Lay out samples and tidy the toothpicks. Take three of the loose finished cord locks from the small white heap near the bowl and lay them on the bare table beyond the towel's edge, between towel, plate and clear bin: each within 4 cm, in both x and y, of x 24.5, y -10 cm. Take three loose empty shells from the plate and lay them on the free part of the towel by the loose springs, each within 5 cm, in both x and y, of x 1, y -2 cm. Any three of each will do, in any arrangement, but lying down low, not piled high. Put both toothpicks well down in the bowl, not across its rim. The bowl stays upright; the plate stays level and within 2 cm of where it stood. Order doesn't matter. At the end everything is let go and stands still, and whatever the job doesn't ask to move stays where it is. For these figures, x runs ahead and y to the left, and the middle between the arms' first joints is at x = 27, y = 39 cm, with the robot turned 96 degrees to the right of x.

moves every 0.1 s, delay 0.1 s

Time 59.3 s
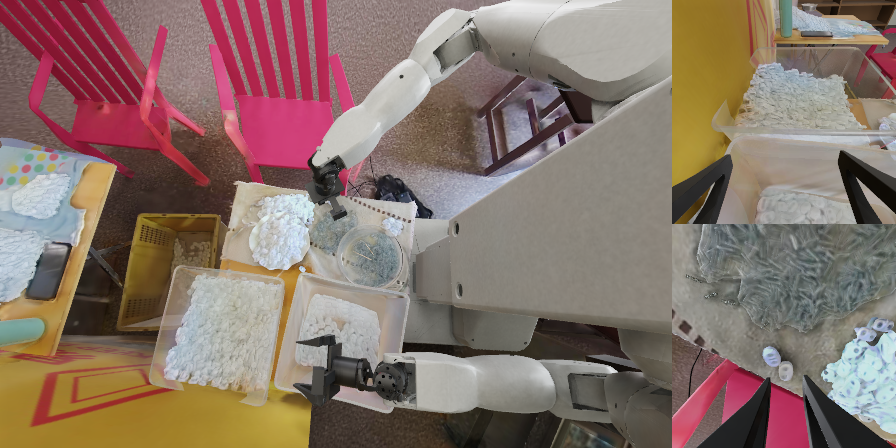C576 R497710324501600495410498457029e578637396 L481675211407536506506500600089e640664207

R536492491494507497500
R544502487493507496500
R532500489495506497500
R537498485493507498500
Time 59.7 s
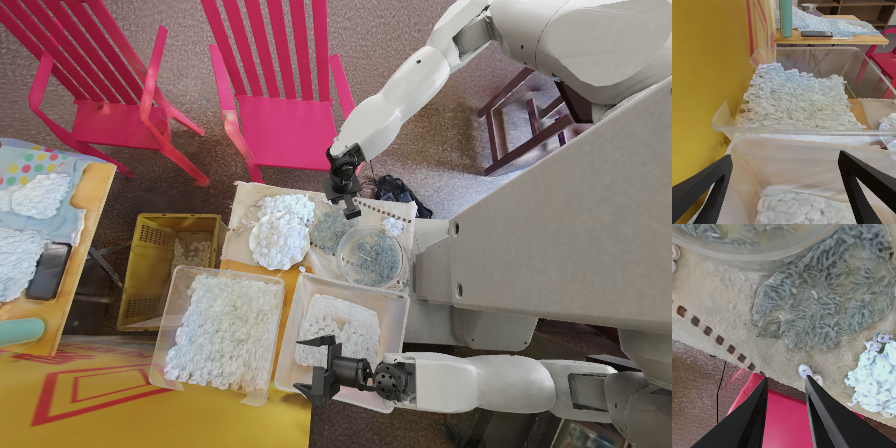C576 R511705319503599484405498469031e587634401 L481675211407536506506500600089e640664207

R531500491494507498500
R534500490493508498500
R535501489494507497500
R540502486493507496500
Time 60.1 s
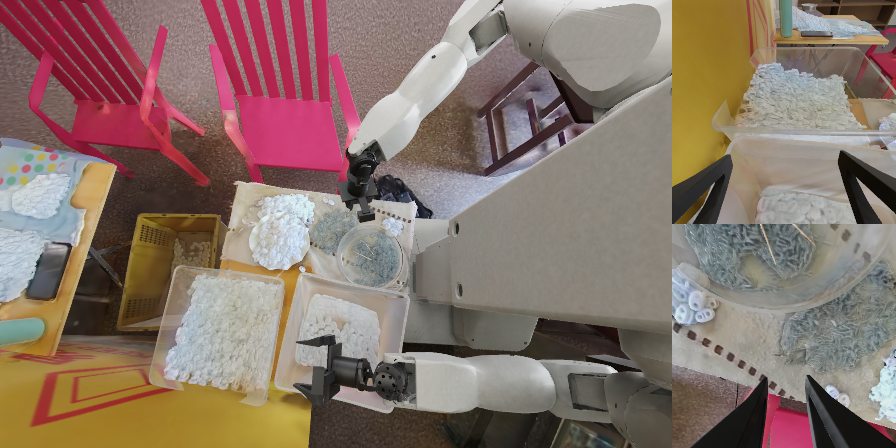C576 R520703315502597476402496478031e595632403 L481675211407536506506500600089e640664207

R534502489494506497500
R543502485492509497500
R546506483492509497500
R550509481491509496500e541496499
